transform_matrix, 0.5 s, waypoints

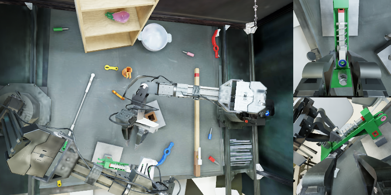R -131 69 145, -95 19 -26, 32 72 -62, 28. L -219 77 138, 8 14 -99, 96 -29 4, 18. Camera -4 200 850, 6 -26 -96, -1 -97 26
right matrix: -0.068 0.318 -0.946 -0.131 0.667 0.720 0.194 0.069 0.742 -0.617 -0.261 0.145; gripper: 0.028
left matrix: 0.279 0.957 0.081 -0.219 0.948 -0.288 0.138 0.077 0.155 0.038 -0.987 0.138; gripper: 0.018

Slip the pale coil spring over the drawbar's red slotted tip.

right matrix: -0.068 0.319 -0.945 -0.131 0.667 0.719 0.195 0.069 0.742 -0.617 -0.261 0.145
left matrix: 0.278 0.957 0.083 -0.215 0.948 -0.287 0.140 0.095 0.158 0.040 -0.987 0.139; gripper: 0.015
